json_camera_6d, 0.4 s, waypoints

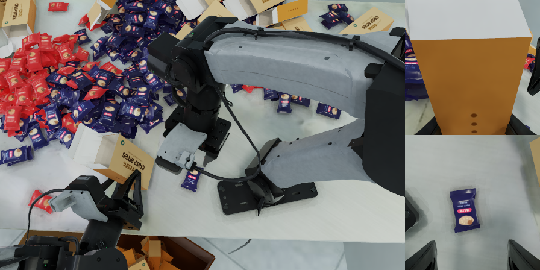R -19 38 561, -15 67 72, -91 -39 17, 57. L -145 80 550, 22 -80 56, 89 -7 -45, 40. Camera 610, 0 -43 -90
{"right": {"position": [-0.019, 0.038, 0.561], "rotation": [-0.397, 0.629, -0.669, -0.905, -0.388, 0.174], "gripper": 0.057}, "left": {"position": [-0.145, 0.080, 0.550], "rotation": [-0.399, -0.602, -0.692, 0.889, -0.069, -0.452], "gripper": 0.040}}

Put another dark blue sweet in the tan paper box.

{"right": {"position": [-0.022, 0.079, 0.589], "rotation": [-0.295, 0.659, -0.692, -0.951, -0.276, 0.142], "gripper": 0.058}, "left": {"position": [-0.145, 0.080, 0.550], "rotation": [-0.401, -0.601, -0.691, 0.888, -0.070, -0.454], "gripper": 0.037}}
